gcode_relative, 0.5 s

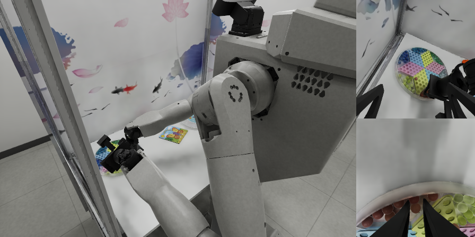R 470 288 18, -2 13 -99, -8 99 13, 18. L 386 403 230, 89 4 -46, 21 -92 34, 89. Camera -262 582 830, 63 -54 -56, -65 -76 0

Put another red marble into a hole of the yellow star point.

T1 G91 G1 X4.4 Y-3.0 Z7.3 A-0.5 B0.4 C-0.9 S9.5
T2 G91 G1 X0.0 Y0.0 Z0.0 A0.0 B0.0 C0.0 S89.8
